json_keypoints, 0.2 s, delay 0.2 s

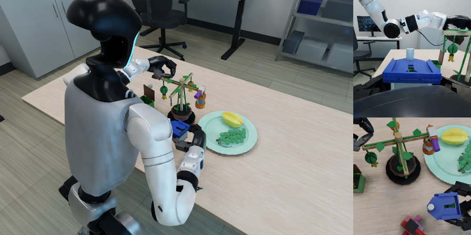R 191 -58 118, -4 100 3, 100 3 2, 47, tips -36 55 134, -38 110 127, -59 42 53. L 369 131 177, 4 -94 -34, 99 1 10, 0, tips 22 82 114, 22 89 117, 54 44 49. Camera -220 -413 694, 55 48 -68, 66 -75 0
{"right": {"points": [195.0, -177.9, 113.4, 157.2, -59.3, 116.9, 224.4, -56.9, 118.1], "thumb": [-35.8, 55.4, 134.4], "index": [-38.0, 110.2, 127.1], "middle": [-59.1, 42.1, 53.0]}, "left": {"points": [363.4, 244.0, 218.1, 378.5, 131.4, 178.2, 358.6, 131.3, 176.2], "thumb": [21.7, 82.1, 113.9], "index": [21.7, 89.1, 116.5], "middle": [54.4, 44.2, 48.6]}}

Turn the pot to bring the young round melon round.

{"right": {"points": [194.9, -177.9, 113.4, 180.7, -58.4, 117.4, 200.7, -57.7, 117.8], "index": [-38.1, 110.4, 127.1]}, "left": {"points": [344.8, 243.4, 216.8, 363.3, 131.4, 176.6, 343.4, 130.5, 174.8], "thumb": [21.6, 82.2, 113.9]}}
